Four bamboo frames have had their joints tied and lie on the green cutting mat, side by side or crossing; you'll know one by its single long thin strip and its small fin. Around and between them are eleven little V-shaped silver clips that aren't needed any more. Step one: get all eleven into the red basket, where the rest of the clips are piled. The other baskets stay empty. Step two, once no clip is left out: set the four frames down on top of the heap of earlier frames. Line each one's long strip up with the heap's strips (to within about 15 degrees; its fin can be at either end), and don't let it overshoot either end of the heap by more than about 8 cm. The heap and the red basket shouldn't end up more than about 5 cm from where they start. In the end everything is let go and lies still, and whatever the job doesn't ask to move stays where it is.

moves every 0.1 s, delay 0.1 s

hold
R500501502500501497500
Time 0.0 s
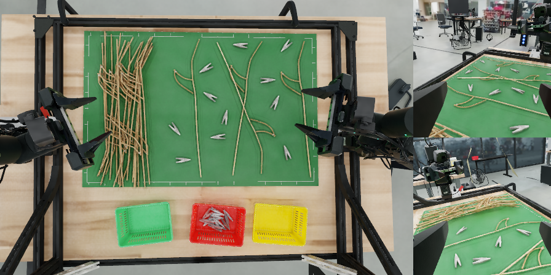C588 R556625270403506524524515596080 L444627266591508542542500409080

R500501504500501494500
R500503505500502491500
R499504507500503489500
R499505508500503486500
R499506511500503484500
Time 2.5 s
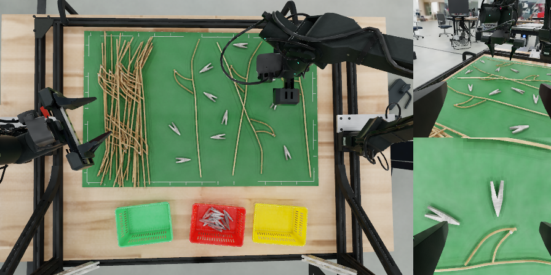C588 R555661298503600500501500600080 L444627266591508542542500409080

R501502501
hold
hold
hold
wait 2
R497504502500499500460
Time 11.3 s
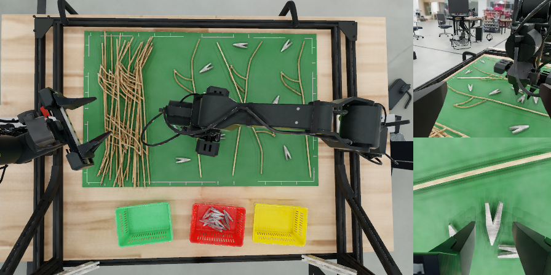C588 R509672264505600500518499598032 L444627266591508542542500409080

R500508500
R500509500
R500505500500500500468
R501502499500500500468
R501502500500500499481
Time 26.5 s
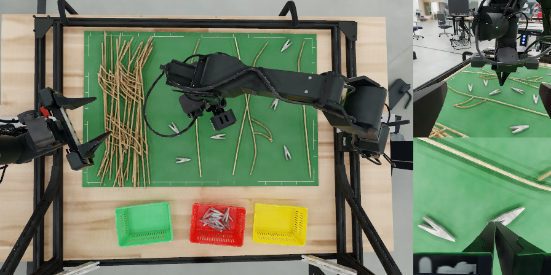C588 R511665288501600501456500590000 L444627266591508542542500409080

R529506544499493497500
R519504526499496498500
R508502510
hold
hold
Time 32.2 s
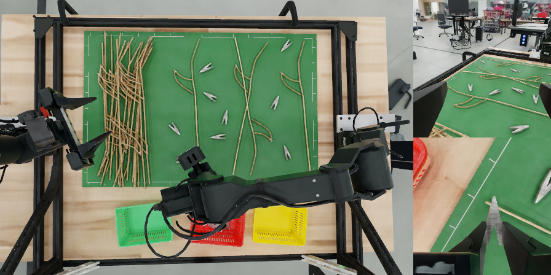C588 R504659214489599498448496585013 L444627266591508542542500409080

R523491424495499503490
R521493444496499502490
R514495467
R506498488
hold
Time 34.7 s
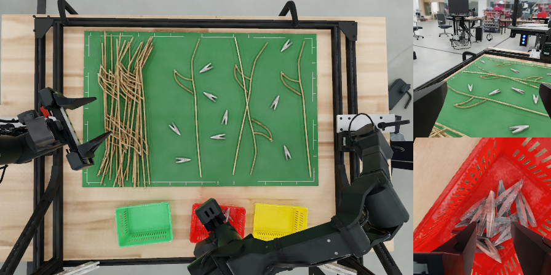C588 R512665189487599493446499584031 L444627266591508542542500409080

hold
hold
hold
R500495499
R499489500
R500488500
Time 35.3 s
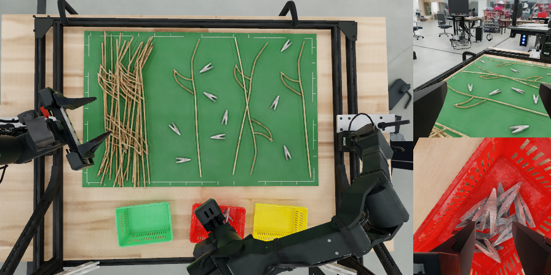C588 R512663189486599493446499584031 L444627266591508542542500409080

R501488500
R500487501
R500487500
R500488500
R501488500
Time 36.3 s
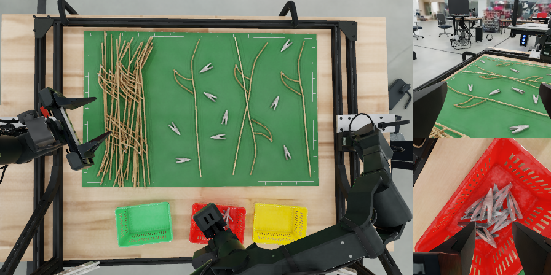C588 R511654189486599493446499584031 L444627266591508542542500409080

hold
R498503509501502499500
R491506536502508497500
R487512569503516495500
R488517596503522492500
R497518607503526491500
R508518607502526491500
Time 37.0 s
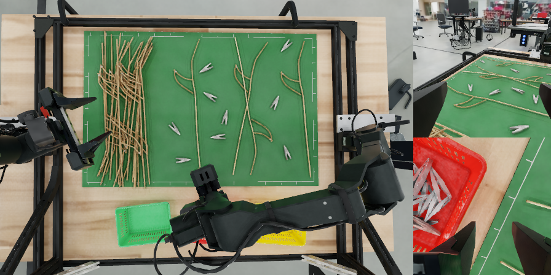C588 R507660223495600499473499596031 L444627266591508542542500409080

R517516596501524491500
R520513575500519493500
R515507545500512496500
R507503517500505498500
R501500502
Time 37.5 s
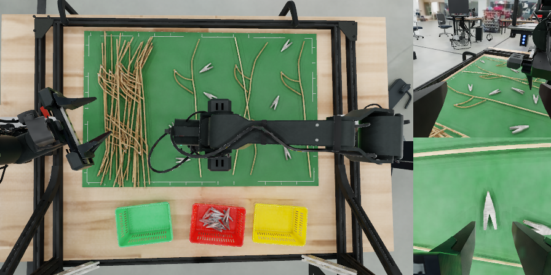C588 R513665255505600501501499600031 L444627266591508542542500409080

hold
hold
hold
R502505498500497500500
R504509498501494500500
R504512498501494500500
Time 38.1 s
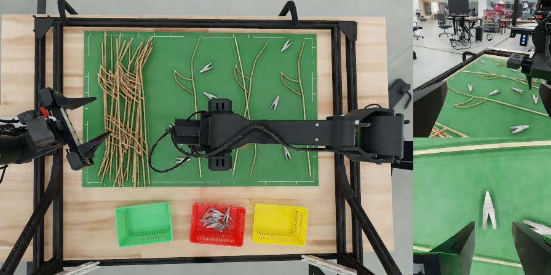C588 R514667255505600501497499600031 L444627266591508542542500409080

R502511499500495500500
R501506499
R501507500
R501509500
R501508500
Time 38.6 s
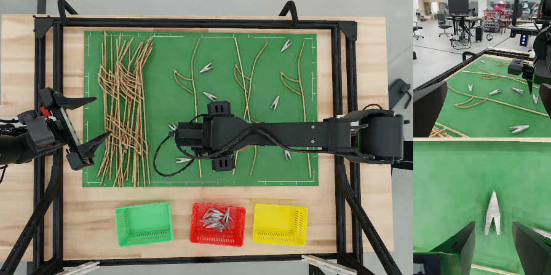C588 R515671254505600501492499600031 L444627266591508542542500409080

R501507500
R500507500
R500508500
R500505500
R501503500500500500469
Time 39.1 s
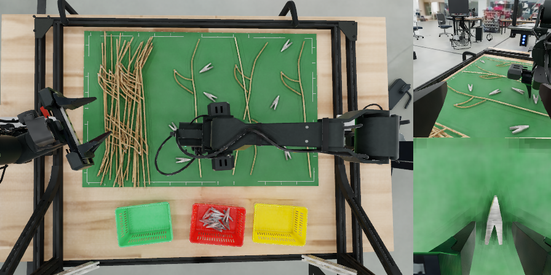C588 R515674254505600501492499600031 L444627266591508542542500409080

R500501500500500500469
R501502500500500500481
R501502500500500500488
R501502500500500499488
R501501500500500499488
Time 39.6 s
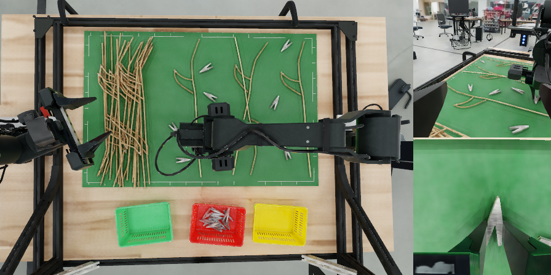C588 R515674254504600501492500600013 L444627266591508542542500409080

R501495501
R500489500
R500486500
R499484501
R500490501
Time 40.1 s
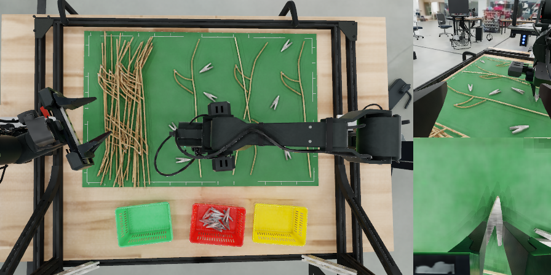C588 R515670254506600500492500600013 L444627266591508542542500409080

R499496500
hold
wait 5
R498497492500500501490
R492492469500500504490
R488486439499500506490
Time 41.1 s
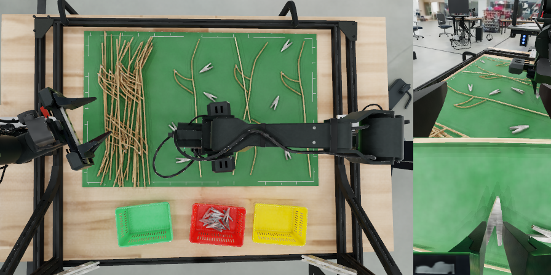C588 R514668250504600501492499600013 L444627266591508542542500409080

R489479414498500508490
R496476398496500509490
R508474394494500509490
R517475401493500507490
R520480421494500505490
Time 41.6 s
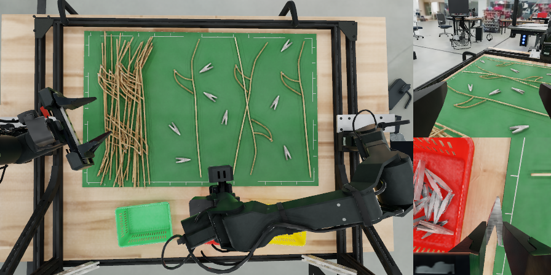C588 R514657202489599495492504600013 L444627266591508542542500409080

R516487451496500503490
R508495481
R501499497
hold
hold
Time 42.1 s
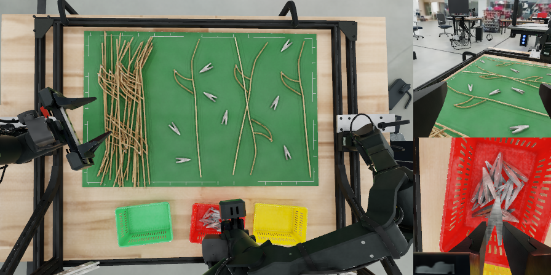C588 R518654190487599492492507599013 L444627266591508542542500409080

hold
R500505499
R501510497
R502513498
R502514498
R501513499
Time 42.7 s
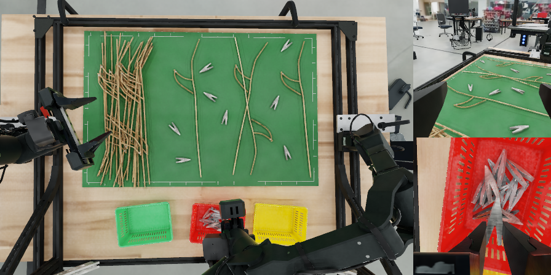C588 R519658189486599492491507599013 L444627266591508542542500409080

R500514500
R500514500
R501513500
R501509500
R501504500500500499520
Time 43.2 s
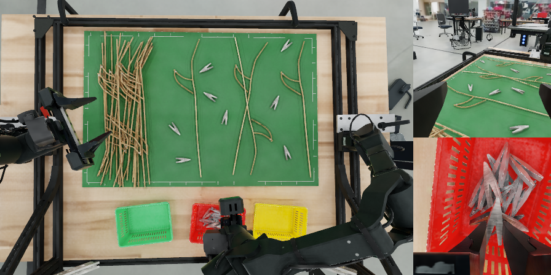C588 R519664189486599492491507599013 L444627266591508542542500409080

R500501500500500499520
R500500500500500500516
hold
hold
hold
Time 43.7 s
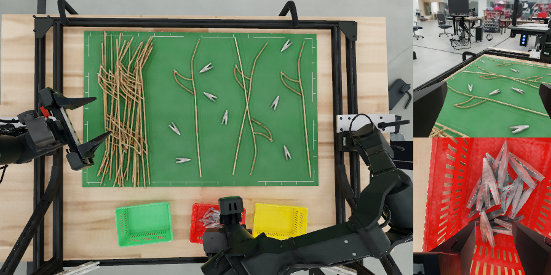C588 R519664189487599492492507599031 L444627266591508542542500409080

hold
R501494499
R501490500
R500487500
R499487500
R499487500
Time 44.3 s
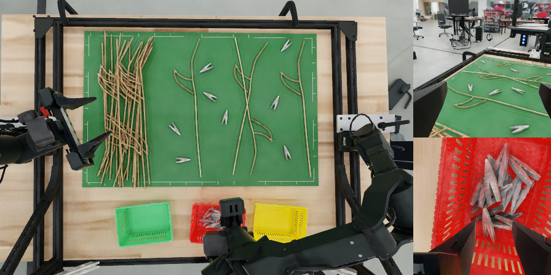C588 R519660189487599492491507599031 L444627266591508542542500409080

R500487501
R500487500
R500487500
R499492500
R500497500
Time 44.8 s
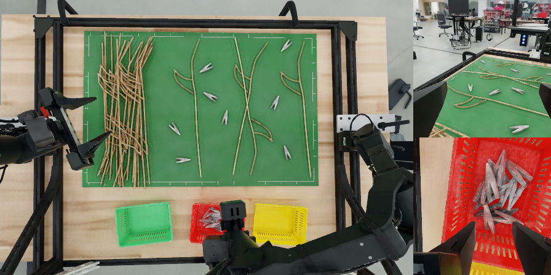C588 R519654189487599492492507599031 L444627266591508542542500409080

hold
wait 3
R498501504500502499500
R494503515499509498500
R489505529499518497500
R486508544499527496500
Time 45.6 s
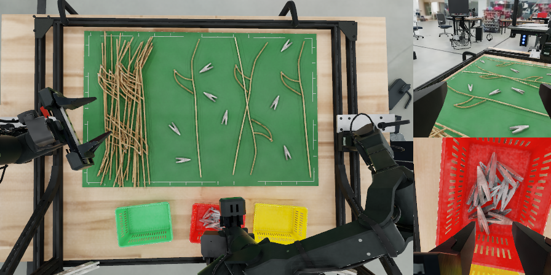C588 R516655194488599493503508600031 L444627266591508542542500409080

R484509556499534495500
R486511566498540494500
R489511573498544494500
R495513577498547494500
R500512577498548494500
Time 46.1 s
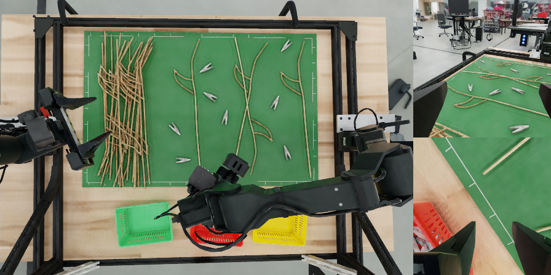C588 R510660227494600498568506573031 L444627266591508542542500409080

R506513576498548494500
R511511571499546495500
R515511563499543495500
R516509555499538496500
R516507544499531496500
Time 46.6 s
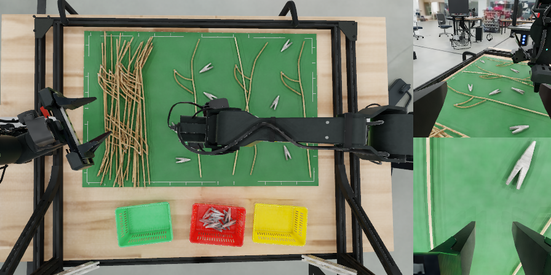C588 R515665262502600499600498504031 L444627266591508542542500409080

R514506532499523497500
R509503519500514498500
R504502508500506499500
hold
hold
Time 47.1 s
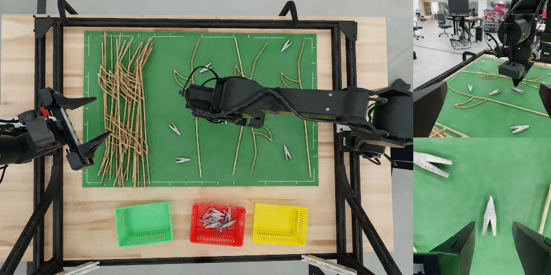C588 R519667271504600499598496481031 L444627266591508542542500409080

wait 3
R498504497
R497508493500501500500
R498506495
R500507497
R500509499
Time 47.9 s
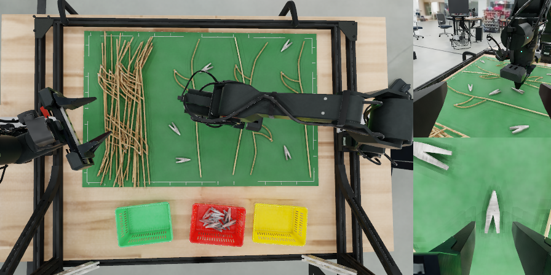C588 R518669269504600499598496481031 L444627266591508542542500409080

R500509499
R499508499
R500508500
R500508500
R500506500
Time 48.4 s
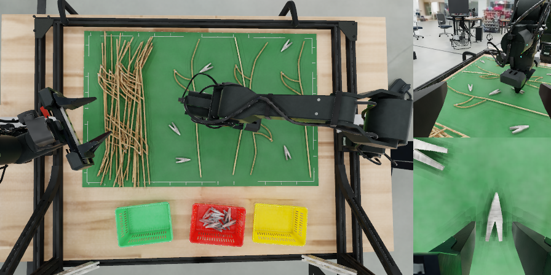C588 R518673268504600499598496481031 L444627266591508542542500409080

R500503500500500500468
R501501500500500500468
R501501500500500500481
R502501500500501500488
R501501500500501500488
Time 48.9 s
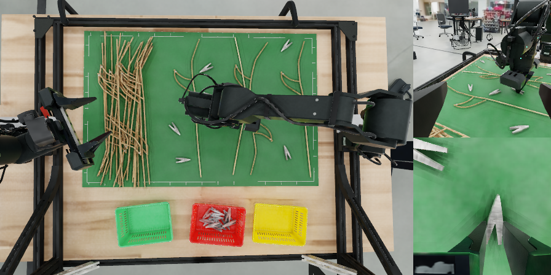C588 R518674268503600499598497481013 L444627266591508542542500409080

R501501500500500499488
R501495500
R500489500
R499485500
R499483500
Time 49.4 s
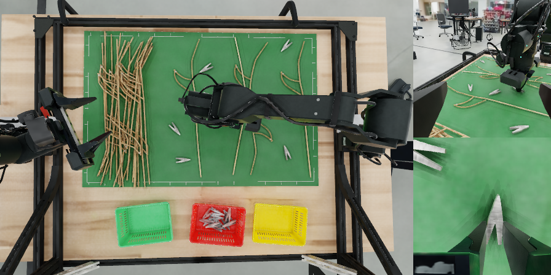C588 R518671268504600499598496481013 L444627266591508542542500409080

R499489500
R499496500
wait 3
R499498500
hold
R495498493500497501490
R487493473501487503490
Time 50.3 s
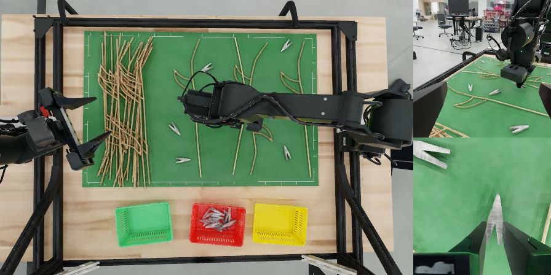C588 R518668268504600499598496481013 L444627266591508542542500409080

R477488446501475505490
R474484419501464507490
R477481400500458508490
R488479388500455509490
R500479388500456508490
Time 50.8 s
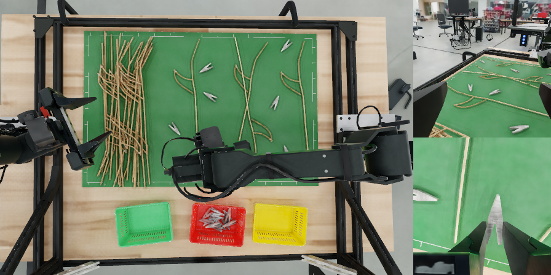C588 R508660227492600498591508541013 L444627266591508542542500409080

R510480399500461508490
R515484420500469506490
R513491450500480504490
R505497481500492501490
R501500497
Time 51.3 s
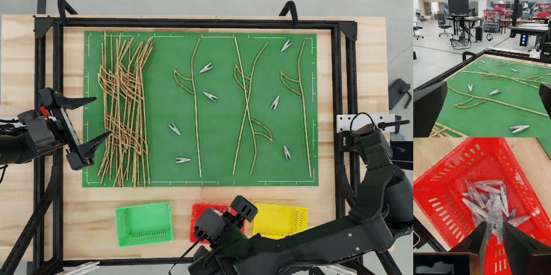C588 R513654192486599492561515578013 L444627266591508542542500409080

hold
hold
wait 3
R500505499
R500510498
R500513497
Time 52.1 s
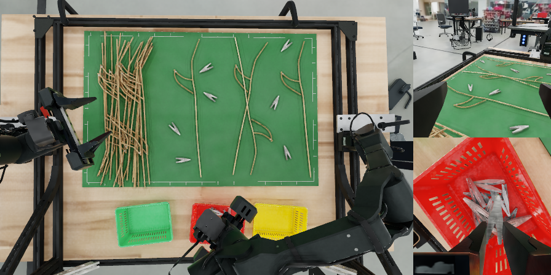C588 R512656193486599492562515577013 L444627266591508542542500409080

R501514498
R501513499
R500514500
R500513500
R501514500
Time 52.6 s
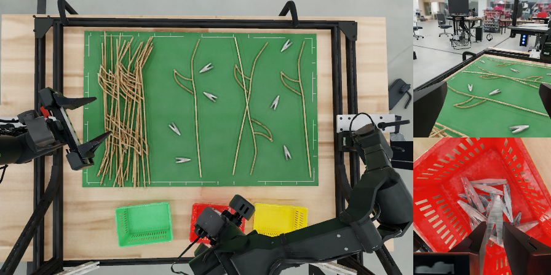C588 R513662192486599492562515577013 L444627266591508542542500409080

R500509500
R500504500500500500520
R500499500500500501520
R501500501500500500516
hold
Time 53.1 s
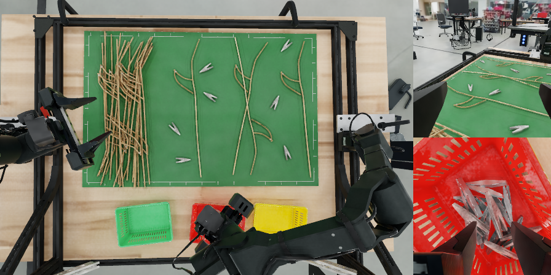C588 R513665192486599492561515577032 L444627266591508542542500409080

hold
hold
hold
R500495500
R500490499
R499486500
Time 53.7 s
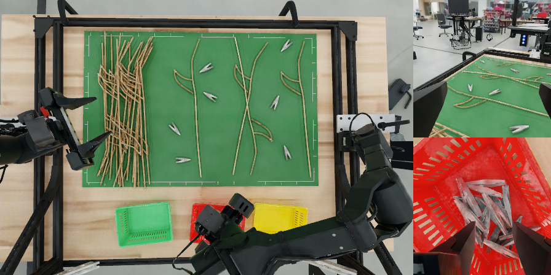C588 R513663192487599492562515577032 L444627266591508542542500409080

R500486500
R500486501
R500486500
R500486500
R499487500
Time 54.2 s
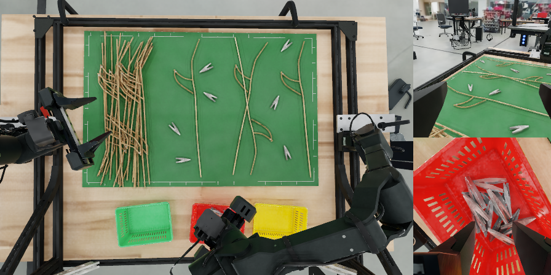C588 R513656192486599492562515577032 L444627266591508542542500409080

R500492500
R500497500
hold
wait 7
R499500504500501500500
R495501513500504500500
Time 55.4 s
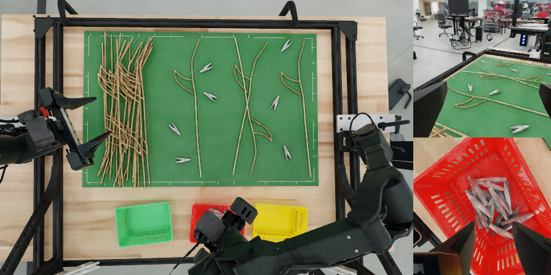C588 R513654192486599492562515577032 L444627266591508542542500409080

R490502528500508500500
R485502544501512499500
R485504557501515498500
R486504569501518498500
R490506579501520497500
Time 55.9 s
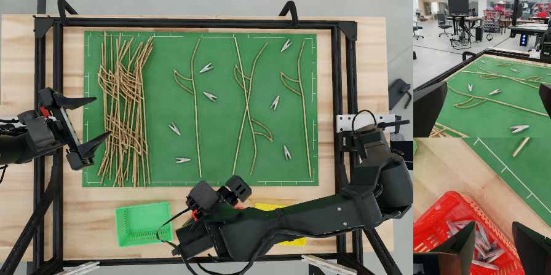C588 R506656215487599495577513562032 L444627266591508542542500409080

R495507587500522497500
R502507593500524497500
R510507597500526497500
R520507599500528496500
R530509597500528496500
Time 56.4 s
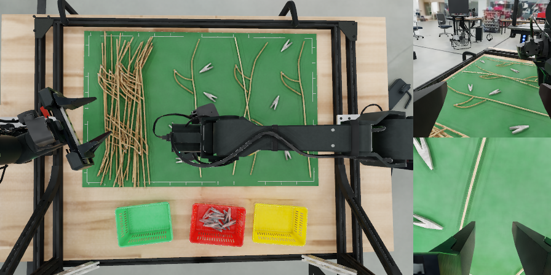C588 R508659262492600500597508524032 L444627266591508542542500409080

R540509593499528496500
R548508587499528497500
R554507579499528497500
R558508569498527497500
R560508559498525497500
